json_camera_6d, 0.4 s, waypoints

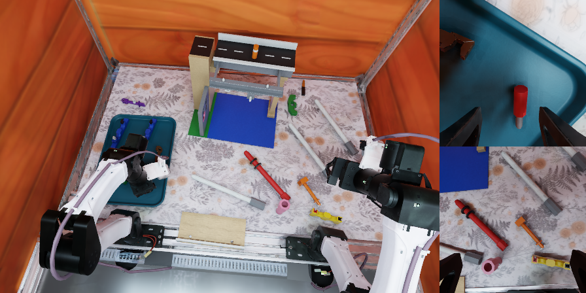R 331 66 704, -7 -13 99, 97 24 10, 91. L -256 135 934, 5 41 91, 45 81 -38, 49. Camera 940, 2 -47 -88
{"right": {"position": [0.331, 0.066, 0.704], "rotation": [0.250, -0.962, -0.110, 0.966, 0.240, 0.096], "gripper": 0.091}, "left": {"position": [-0.256, 0.135, 0.934], "rotation": [0.891, -0.429, 0.147, 0.451, 0.806, -0.383], "gripper": 0.049}}

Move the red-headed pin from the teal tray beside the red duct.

{"right": {"position": [0.331, 0.066, 0.704], "rotation": [0.249, -0.962, -0.108, 0.966, 0.239, 0.096], "gripper": 0.091}, "left": {"position": [-0.253, 0.144, 0.934], "rotation": [0.896, -0.428, 0.117, 0.437, 0.801, -0.409], "gripper": 0.049}}
